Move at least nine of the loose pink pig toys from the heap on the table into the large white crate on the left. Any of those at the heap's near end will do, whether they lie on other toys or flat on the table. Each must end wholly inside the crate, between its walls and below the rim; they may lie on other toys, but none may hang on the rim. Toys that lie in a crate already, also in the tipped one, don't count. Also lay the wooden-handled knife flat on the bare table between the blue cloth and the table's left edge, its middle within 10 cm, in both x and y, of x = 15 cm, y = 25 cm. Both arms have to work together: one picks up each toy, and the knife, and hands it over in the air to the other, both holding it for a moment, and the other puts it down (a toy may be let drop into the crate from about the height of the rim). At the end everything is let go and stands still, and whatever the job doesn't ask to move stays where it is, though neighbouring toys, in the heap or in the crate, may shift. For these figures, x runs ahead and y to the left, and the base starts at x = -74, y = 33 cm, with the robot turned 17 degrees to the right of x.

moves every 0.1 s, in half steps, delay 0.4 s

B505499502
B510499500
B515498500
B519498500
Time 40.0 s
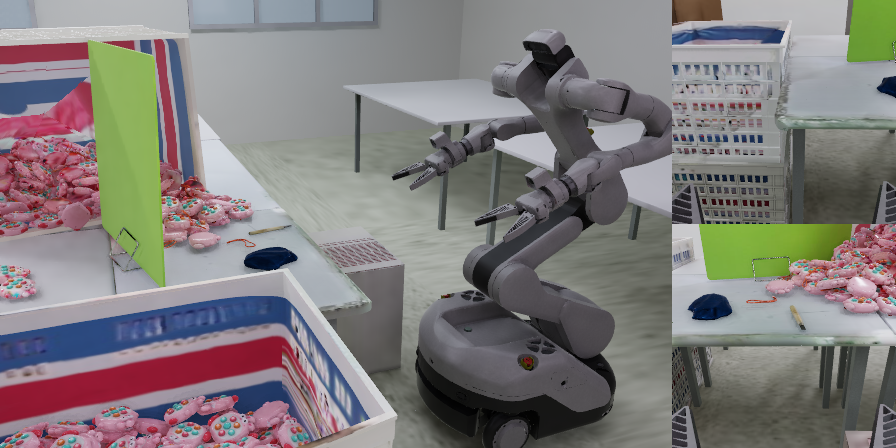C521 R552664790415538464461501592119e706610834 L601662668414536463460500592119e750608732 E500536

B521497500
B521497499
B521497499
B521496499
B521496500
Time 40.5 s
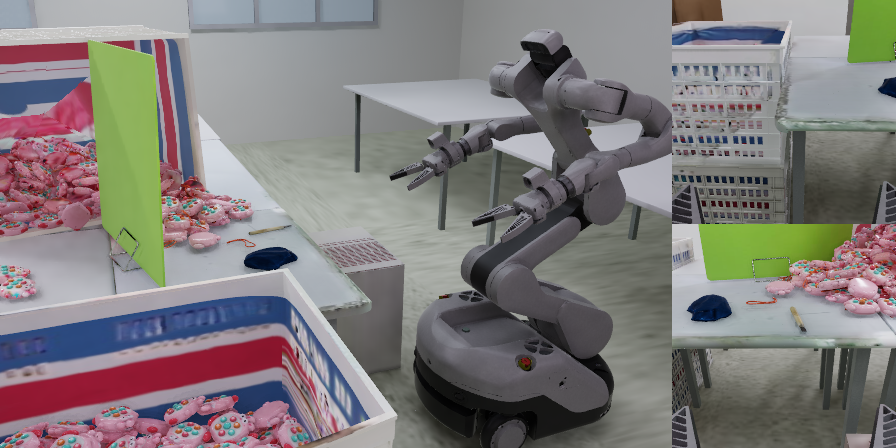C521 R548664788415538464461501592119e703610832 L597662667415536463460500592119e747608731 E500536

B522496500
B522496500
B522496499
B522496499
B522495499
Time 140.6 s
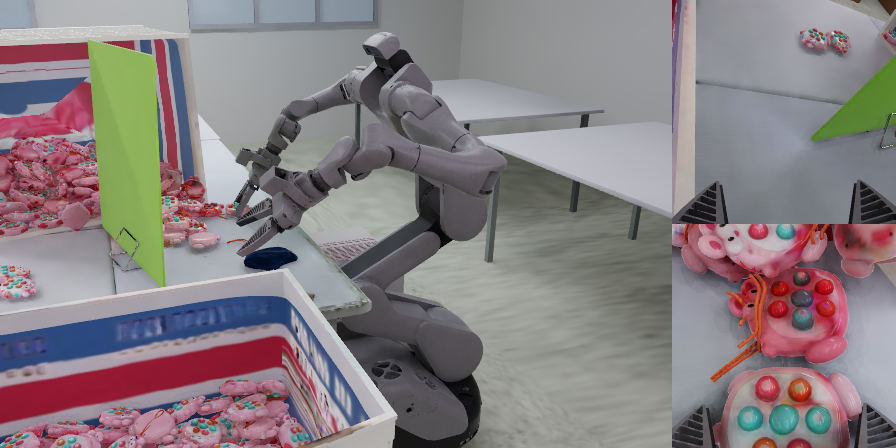C521 R408692797447584490481500598099e517602852 L441646612424562520488456589087e585594610 E500536

hold
R503492499
R504484500
R507458503500498504490
R516440504499498508490
R523420490498500516490
R525406475495500524490
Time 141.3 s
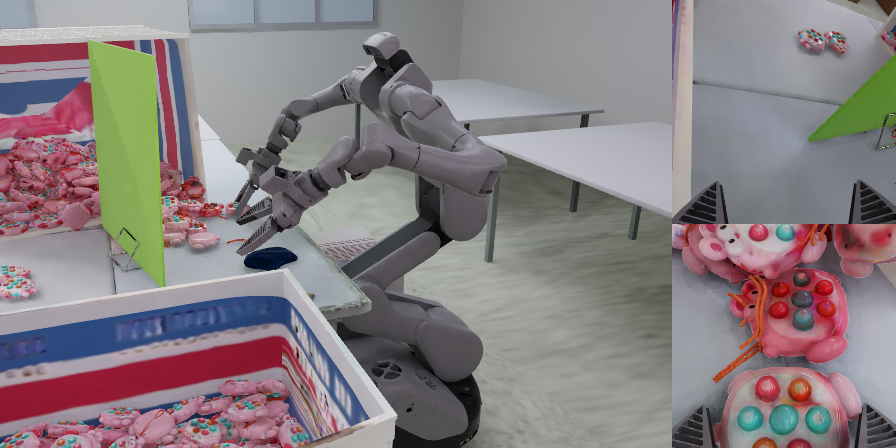C521 R408689796446583490482501598099e521603852 L441646613424562521488456589087e585594610 E500536

R515402454495496530490 L499500515500502500500
R511404438492494533490 L497498529503504499500
R511426416489480530490 L492494565508510497500
R509448405486470525490 L488492587510516497500
R506472400486460520490 L485486612510520495500
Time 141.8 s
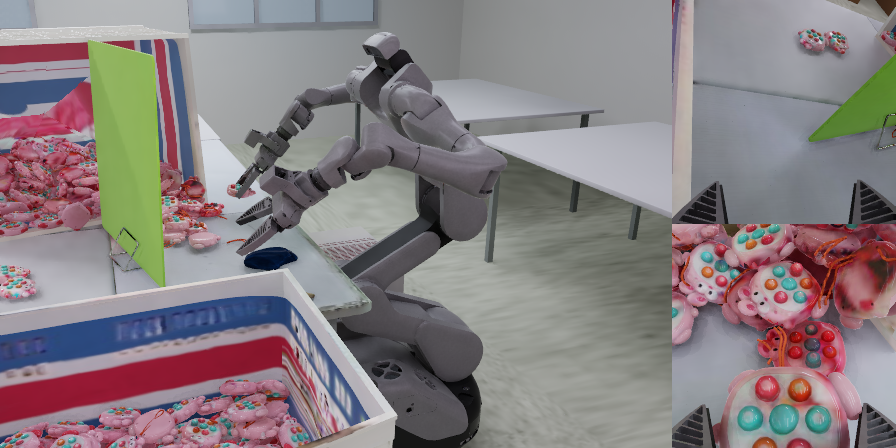C521 R411669791433573486480500598099e533603851 L441646613424562520488456589087e584593609 E500536

R505484393487454518490 L482482630513522494500
R503492396487452518490 L479482631512524496500
R501492391487450518490 L481482632512524496500
R500492393488450519460 L481480632513524494500
R499490390488450521460 L481482634513524494500
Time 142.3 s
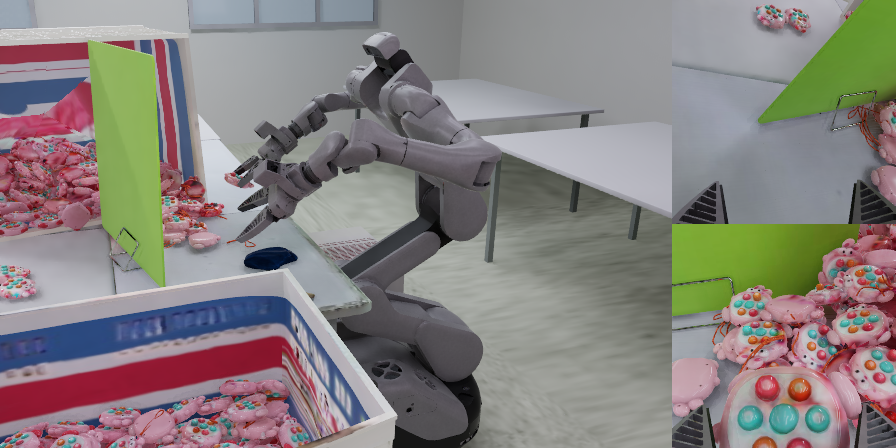C521 R414657762429552453447505585094e542608847 L437643640431561539499445584087e576586607 E500536

R500488389488450521460 L467452637512524502500
R497486390488448521490 L458436655516528504500e392590469
R497484390488450521490 L454440671516530504500e374618475
R494482393489452524490 L454444688515532506500e358616486
R501472404492460521490 L449458665510528508500e369592501
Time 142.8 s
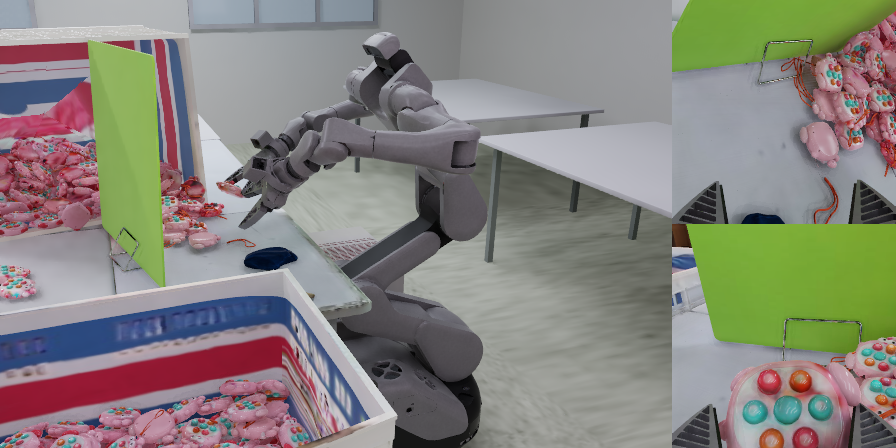C521 R416656733452534419415504552090e527613847 L436646666442560555505436576087e560584603 E500536

R500460416495470519490 L449474609505516510500
R511456433496482511490e452524480 L460508560502504505500
R513454449499492508490e485528484 L467518547
R515472465 L477518532499500502473
R512488479 L485510522499500502473
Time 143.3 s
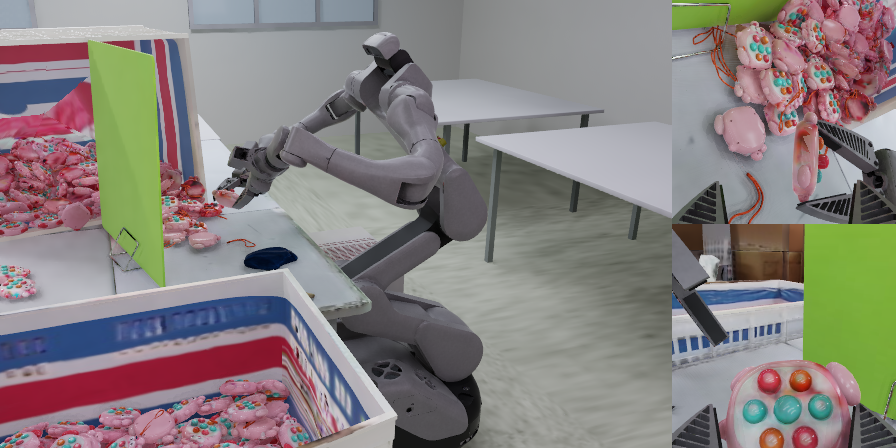C521 R419653708479522405402495521090e504618845 L426643697452555569517429569087e541601602 E500536

R507500492 L492504510499500502460
R503504499e506510496 L496502505499502502460
R499506502e506510496 L497502501499500502460
R499506502 L497500501499500502463
R499506502 L497500501499500502463
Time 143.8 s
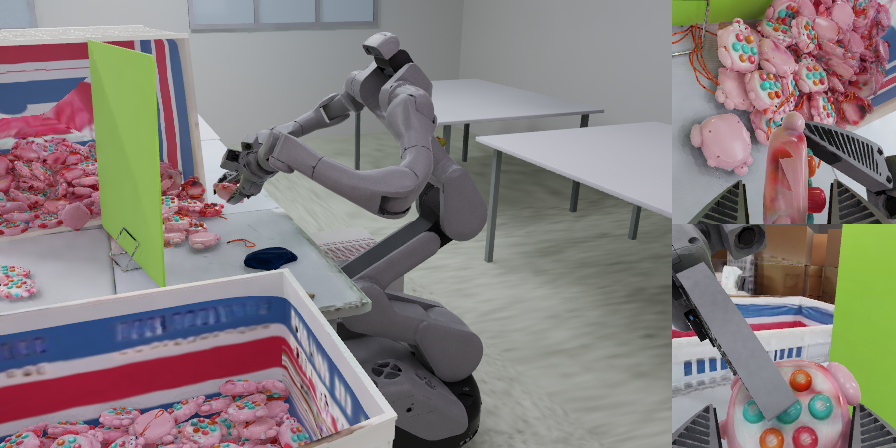C521 R422646701480520404402493518090e499621843 L422646703452554569518429568043e534606604 E500536

R499506502 L497500501500500500463
R501506503
R502504501
R502504501
R502504501
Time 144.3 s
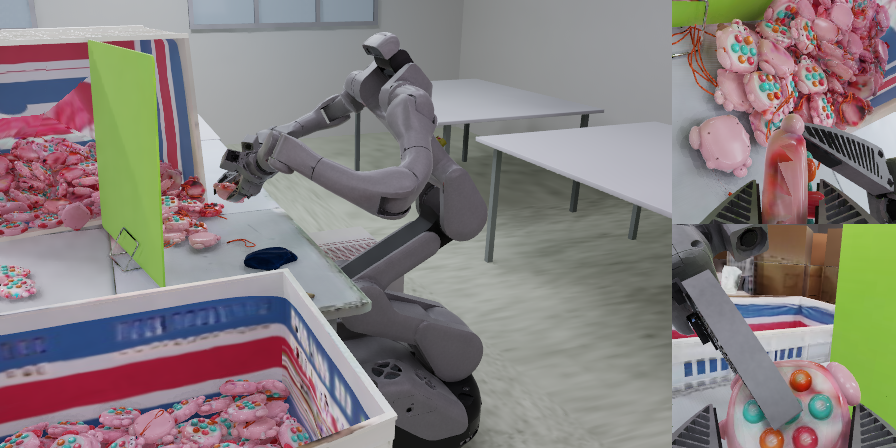C521 R422647701480521404402493519090e501621843 L422646703452554569518429568038e534607604 E500536

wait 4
R503500514500500500532
R506498530500500500532
R505502560503506497528 L508492486
R503508582505512493506 L516484476
R504528607509520486500 L528476455497500501490
R497534625513526483500 L538474435496498500490
R492542632516530480500 L540480406491492501490
R488546632516532480500 L539490387489486502490
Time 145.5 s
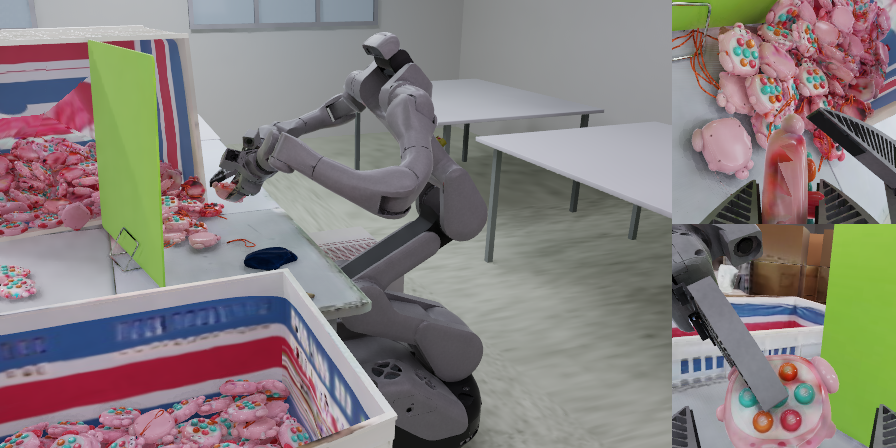C521 R421644715475523406403493524119e512619845 L423643699450554568518429568038e539602603 E500536

R488542631514532480500e581480497 L535506374485482501490
R486538632514534480500 L529522368483478500490e587470512
R483536633513534482500 L528530365483478500490e575514518
R483536633515534482500 L534548372487478495490
R481534634515534482500 L533546375489478496490
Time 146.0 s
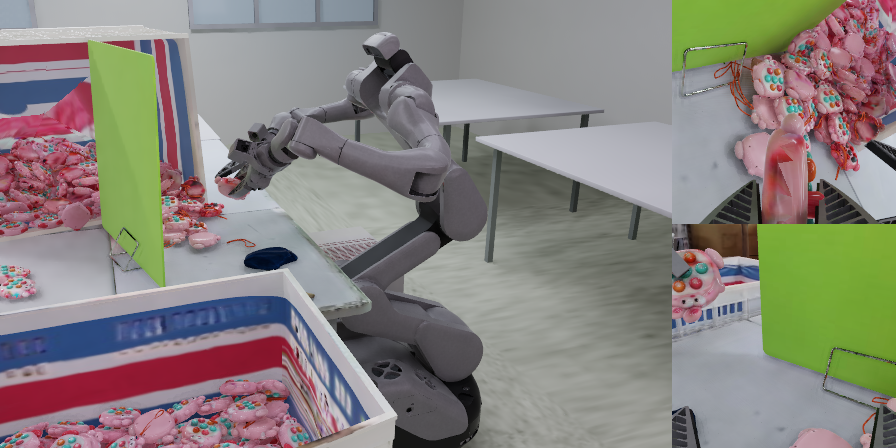C521 R416651745457538418411499546119e531615847 L428635675442555559514435575038e554593601 E500536

R484534631515532482500 L529532374487478499490
R483534633515534482500 L527526373487478499490
R480536636515534482500 L523522374487478501490
R484532620514530486500 L520516370486478503490
R486526604511526487500e495500502 L519512372488480504490e534510513
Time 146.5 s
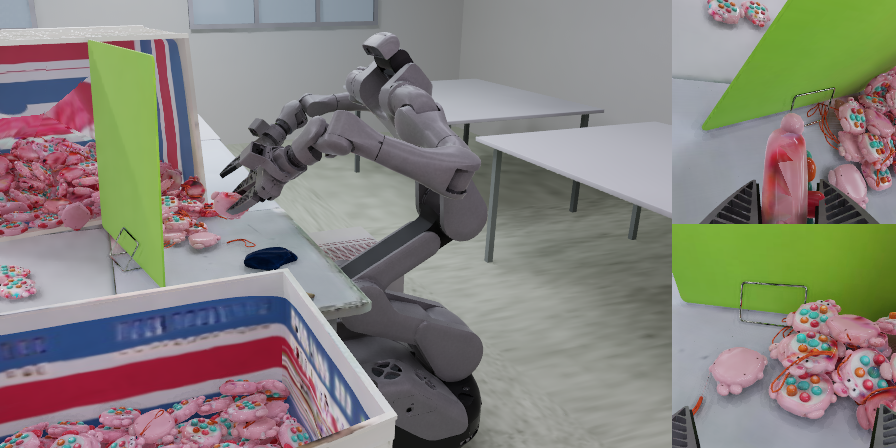C521 R410658781442556441430502571119e541609847 L433637636428561534498449586038e572595605 E500536

R492518572508518490500 L519510372488480504490e532496512
R492510548504512495500 L520516370486478503490
R496502522501506498500 L518522376486478503490
R498500510 L516526380488480504490e524502511
L514542385490482505490e526498510
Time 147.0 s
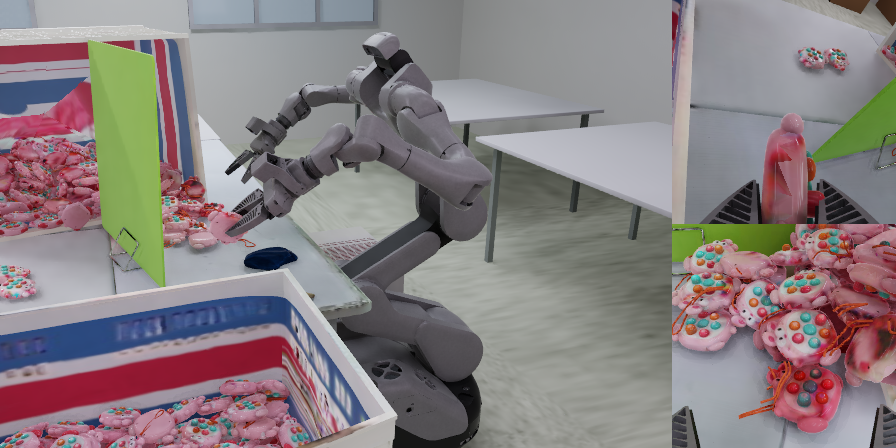C521 R407665806437568461447500585119e542607848 L437639601421560510482461590038e580602609 E500536

L517564389489482502490
L515570410490484503490
L510564424492488503490
L507548449497492503490
L505532465497494501490
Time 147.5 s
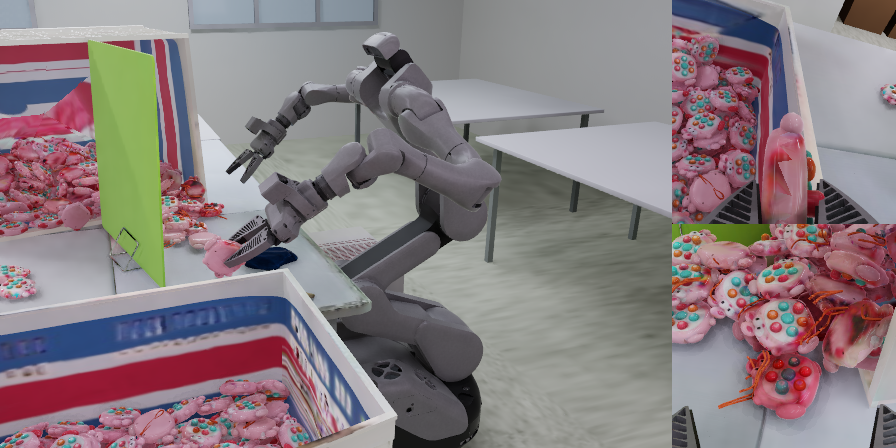C521 R407665807437568462448500585119e541607848 L440647572419558490468471590038e584604611 E500536

L504516484
L501506496
hold
hold
R491510496501500498500 L502502501500500500540
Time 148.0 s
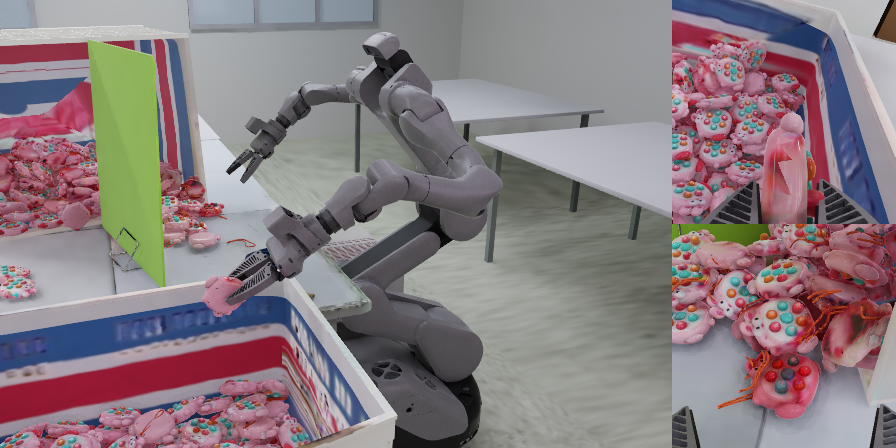C521 R406665808437568462449500586119e541607848 L441658559419556482462474589038e585608612 E500536

R484522492503500497500 L502502501500500500540
R469548480505500493500 L500500500500500500540
R457564473506500490500 L500498500500500500520
R448566469505498491500 L499494515502502501511
R446564468505498493500 L497490529504506500505
R449552470 L495484564508512497500
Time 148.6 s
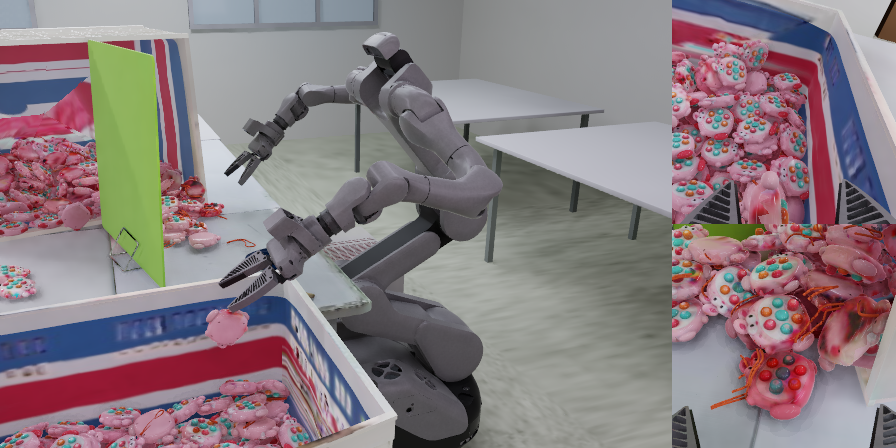C521 R403670807438570464450500586119e535608848 L442658559419556481462474589077e585608613 E500536

R451540471 L492476589510514495500
R457528473 L489468612512518496500
R460518476 L489464624513522494500
R466512478 L488466631513524494500
R469510480 L488468631513524494500e493450484
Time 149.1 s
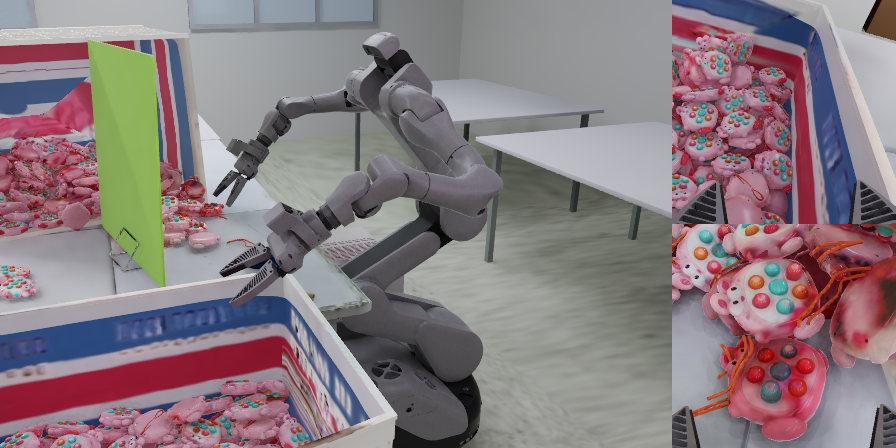C521 R392687801443575467450500587119e519612849 L441655570419558489467470589087e585606612 E500536

R476506484 L492478617513520494500e493446484
R483502487 L494488599511518494500
R491500490499498502460 L496494571506514496500
R496498494499498502460 L497494548503508497500
R498500495500498500460 L498496527
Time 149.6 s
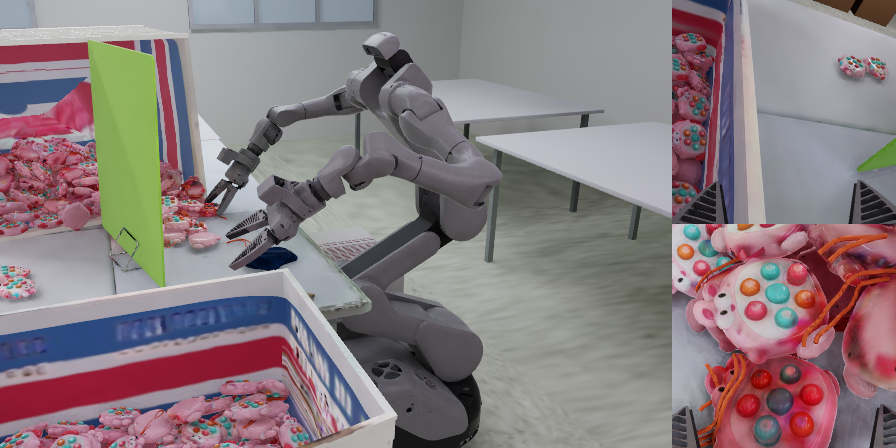C521 R385692797443575467450500586119e512613849 L438647601421560512482459590087e583600610 E500536

R500500496500498500460 L499498513
R500500494500498500460 L500498506
R502500494498498499460 L500498506
R502500494 L500498506
L502498507
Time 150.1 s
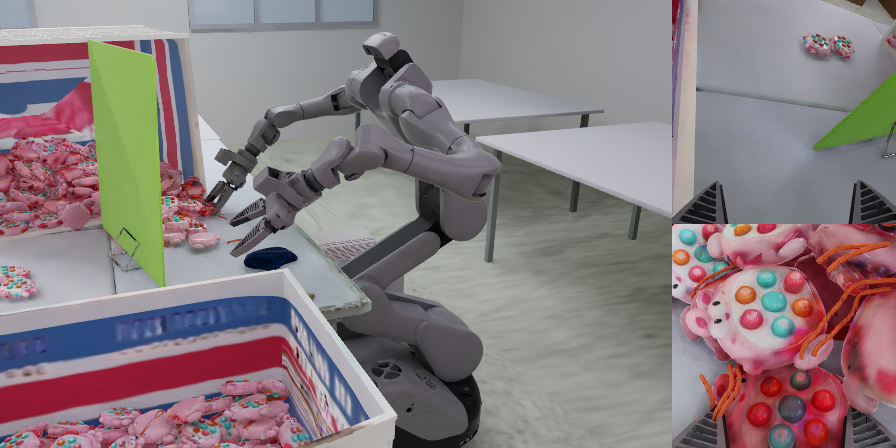C521 R384692797443575467450499586080e510613848 L437646611424562519487457589087e582596608 E500536

L500500504
hold
hold
hold
R503496497
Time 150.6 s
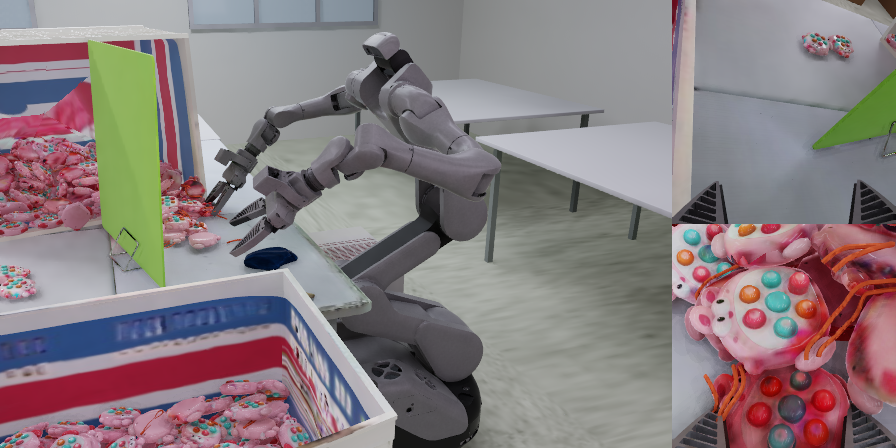C521 R384692796443575466449500586079e510613848 L437646612424562519487456589087e581595608 E500536

R508492495
R516472491499500502490
R524458492499502504490
R529430485495502509490 L499498515502504501500
R537418482495500509490 L497496531504506500500
R537408465492500510490 L496490561507510498500
R539404449492498510490 L492486583508514497500
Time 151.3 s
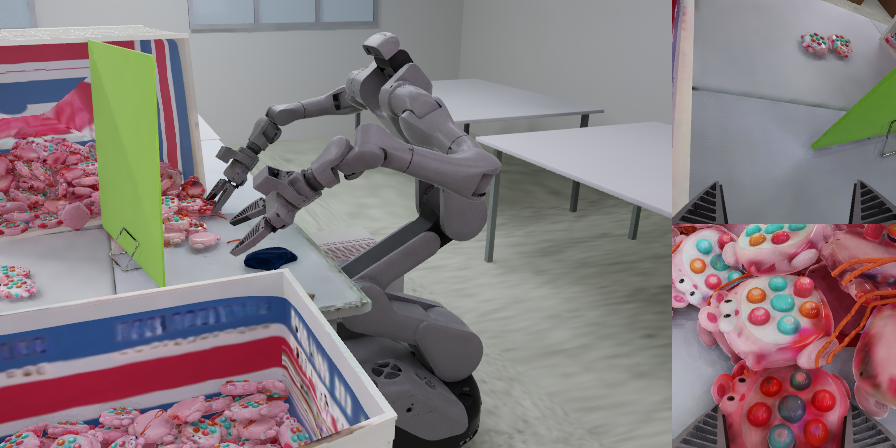C521 R386686794441573465449499586079e513613849 L437646612424562519487456589087e581595608 E500536

R540422423489488513490 L489484607510520495500
R542444407484480515490 L488480622513522494500
R541464387478470519490 L487478628515522495500
R541480376477462521490 L486478625512522496500e450446490
R541484372474458522490 L485476627512524496500e442450489
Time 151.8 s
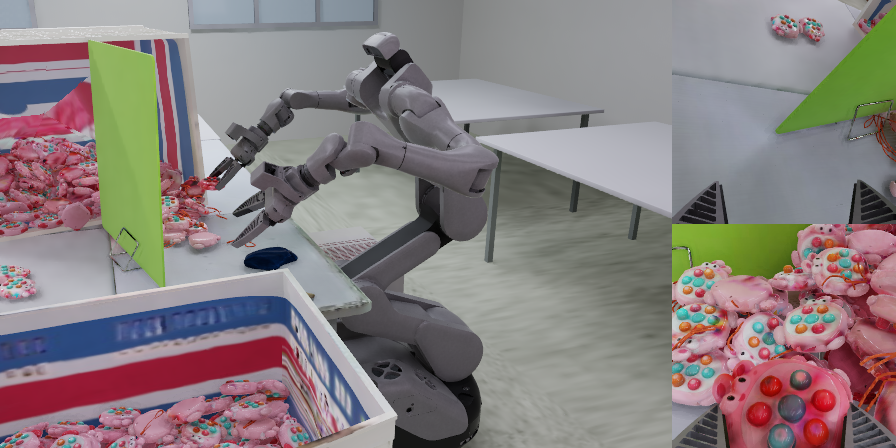C521 R395661779435561455444501583079e524615848 L436644634429562535497448585087e576589606 E500536

R535484374474458524490 L480460625513524501500
R531482375473458526490e470548478 L469444619511522504500
R530478372473456526490e449556472 L466436633513524505500e412584477
R524472376472458528490 L463442642512524507500e399610485
R523470378474460529490 L460450637512522509500
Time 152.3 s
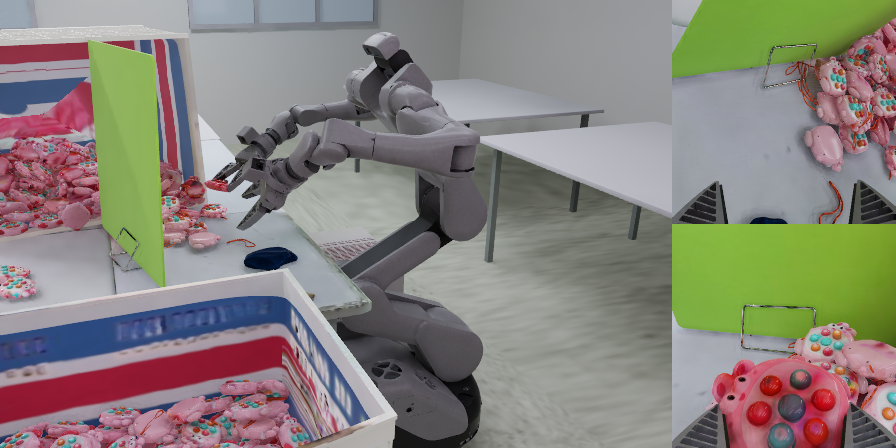C521 R405658749447540425420505560079e527620844 L436646664443561555506436577087e563584603 E500536

R520462392480468524490 L463486602509514505500
R518454404483474521490 L462504576505508504500
R520456424491484514490 L461518551
R517454444495496509490 L463520541
R519470462 L473516526499498502473
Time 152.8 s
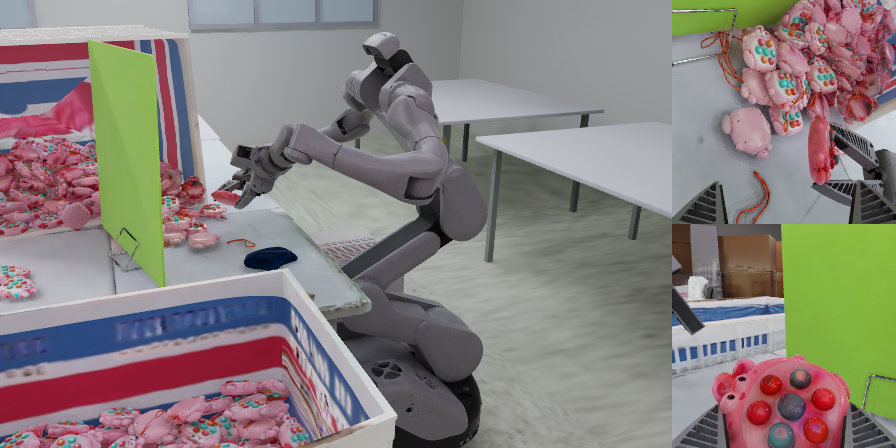C521 R417655714476511403403497524079e515633837 L429641695453555569518429568087e544598601 E500536

R516486476 L481508516500498500473
R506496490 L487504506499500502460
R503502497 L490500498499500502460
R500506500 L495500496499500502460
R500506500 L496500494499498502467
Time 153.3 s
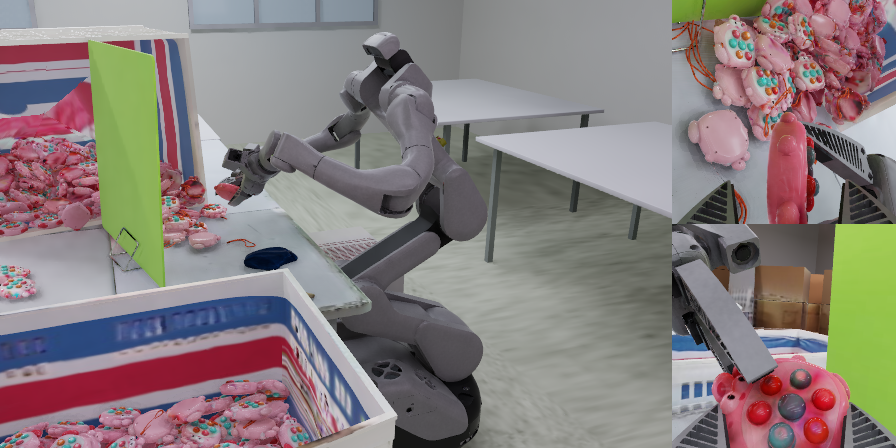C521 R421647704480505402402492519079e510636834 L424646704453554570518429568057e535606604 E500536

R500506500 L494500493498498499467
R498506499 L493502495498498499467
R497504501 L495500496
L495500496
L495498496
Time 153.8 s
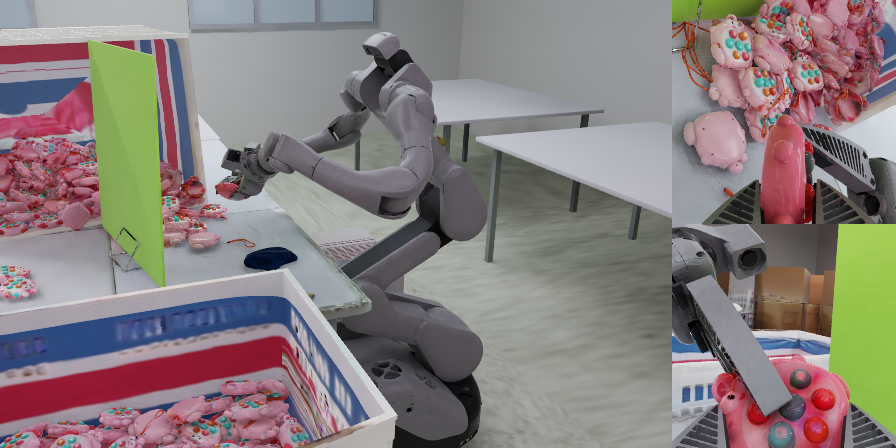C521 R422647703480505402402493519079e510636834 L423646704453554570519429568034e534607604 E500536

L495498496
L495500496
L495500496
L495500496
L495498496
R501502513503500499540 L497500497
R505500526503500499540 L497500497
R513500550501500498537 L505492487
R519496567498498499511 L516486480
R520496576 L530478460500500500490
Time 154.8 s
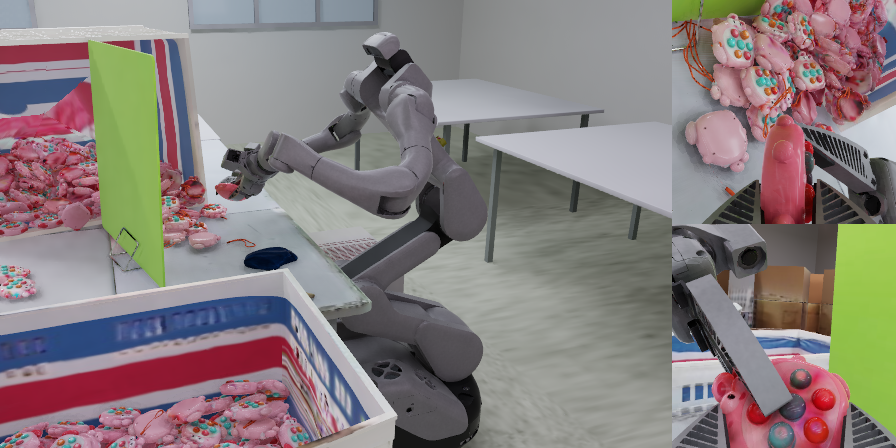C521 R421647704480506402402492520084e511636834 L423646704453554570518429568034e534606604 E500536

R517496577 L541474443497498501490
R514498559 L543482416493494502490
R510500540 L544488397489490500490
R505496521 L542506385485484499490
R501494509 L538518379485480501490e594464512
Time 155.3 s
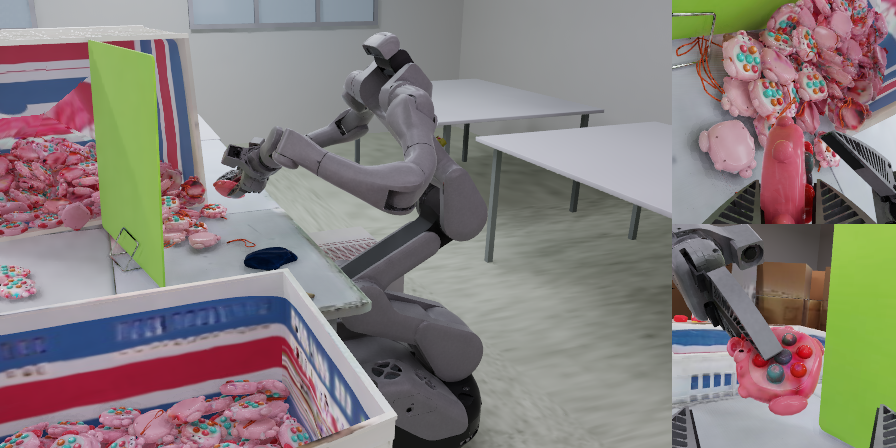C521 R425646720481507402402492519119e517631838 L425640694449554567518430569034e542600602 E500536

R499492504 L535532376484478498490e583512519
R499492502 L541548376487478495490
R499492502 L540546380489478496490
R499494502 L535538385490478498490
R499496502 L530528383489478500490
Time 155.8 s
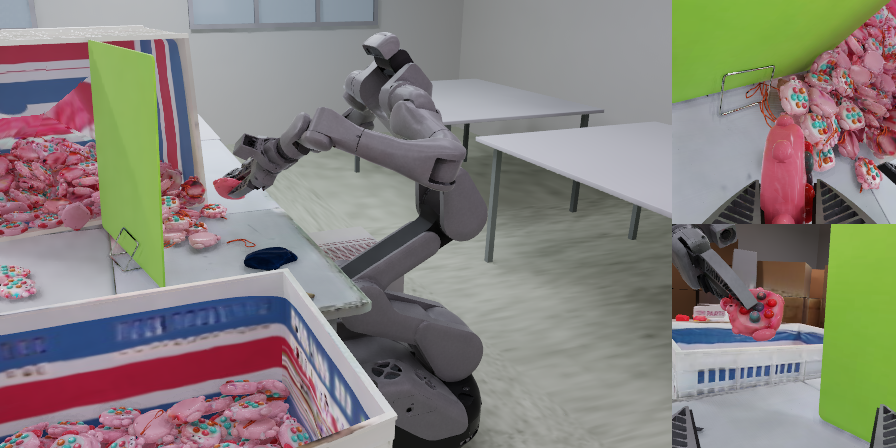C521 R426647725481507402402493519119e521629839 L431634659434558548509443582034e564590603 E500536

L528522382489478502490
L524518381486480503490
L524516381486480503490e539512517
L522510380488478504490e539500515
L524518383489478502490
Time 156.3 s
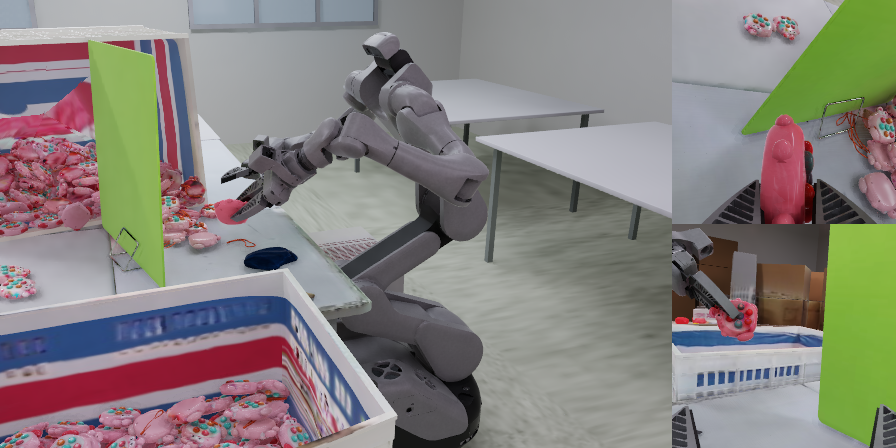C521 R426646725481506402402493519119e521629839 L437638625425561525492454589034e577600608 E500536

L521526384488480504490
L519530389488480504490e528512517
L517544399490482505490e532502517
L518566402490484503490
L517572421493486502490
